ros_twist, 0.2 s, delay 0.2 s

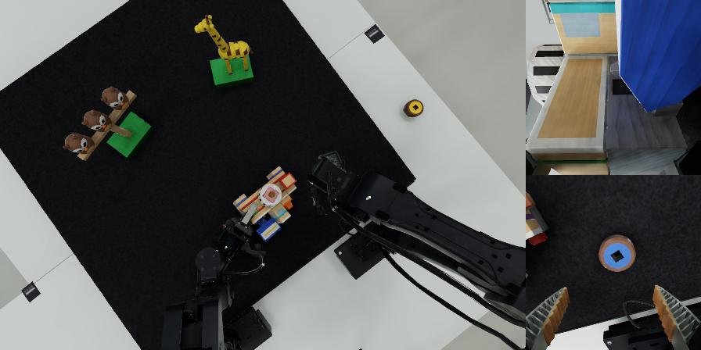R 182 -191 115, 1 3 -100, -31 -95 -3, 73. L 272 7 64, 38 -89 -24, -2 25 -97, 62. Camera 294 -49 833, 5 -3 -100, -57 -82 0

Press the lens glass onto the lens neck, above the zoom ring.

right_twist: {linear: {x: -0.006, y: -0.004, z: -0.084}, angular: {x: 0.01, y: 0.03, z: -0.01}}
right_gripper: {position: 0.072}
left_twist: {linear: {x: 0.000, y: 0.000, z: 0.000}, angular: {x: 0.00, y: 0.00, z: 0.00}}
left_gripper: {position: 0.041}
